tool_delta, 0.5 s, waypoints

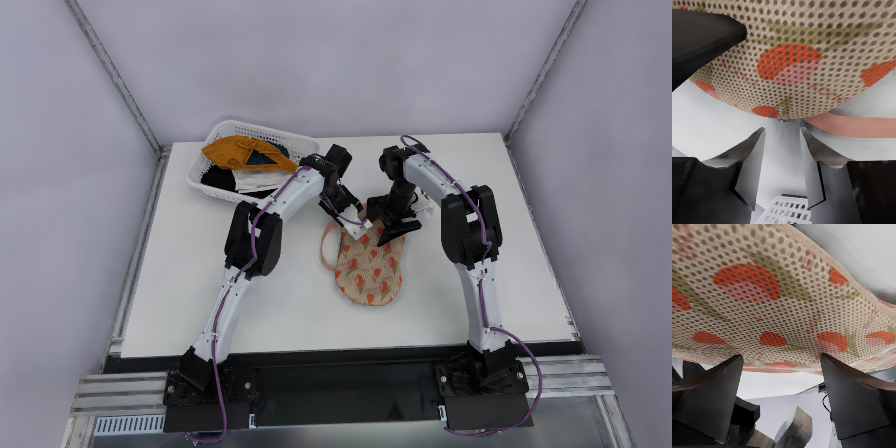R 99 903 542, -17 96 -20, 36 -13 -92, 75. L 11 930 635, 40 92 5, -75 36 -56, 32. Camera 953, -1 85 53, 100 1 0

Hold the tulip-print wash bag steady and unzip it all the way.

R514506526493506501501 L500501503499497500501
